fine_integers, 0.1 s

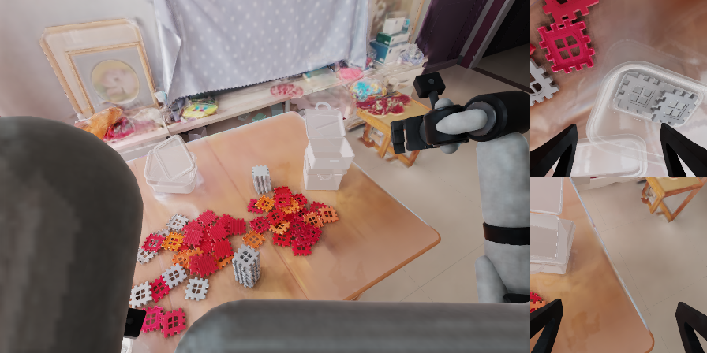R 546 -271 318, 73 -13 -68, 2 -98 21, 89. L 190 383 92, -1 0 -100, -100 2 1, 66. Base. Camera 63 61 681, 69 1 -72, 2 -100 0
54558,-27054,31835,27121,1591,11613,8926,18956,38289,9184,21894,-22412,-162,6617,0,0,0

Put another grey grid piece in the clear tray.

54554,-27028,31823,27122,1591,11624,8925,21412,37164,9149,23055,-21264,-116,6806,0,0,0
